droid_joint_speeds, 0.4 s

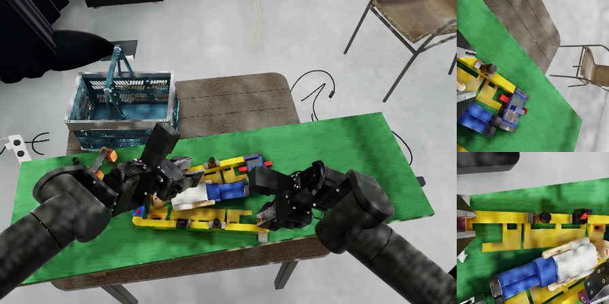R joints -21 -28 38 -109 21 57 72, 435 -96 187, 11 49 -86, 98 -21 0, 16. L joints -60 41 -80 -90 64 29 -6, 564 49 236, 46 -64 -62, -81 -59 1, 37. Camera 143 37 937, 54 -9 -84, -17 -99 0

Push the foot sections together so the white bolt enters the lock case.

[0.00, 0.00, 0.00, 0.00, 0.00, 0.00, 0.00, 1.00, 0.08, -0.34, 0.17, 0.18, 0.27, 0.20, 0.71, 0.65]
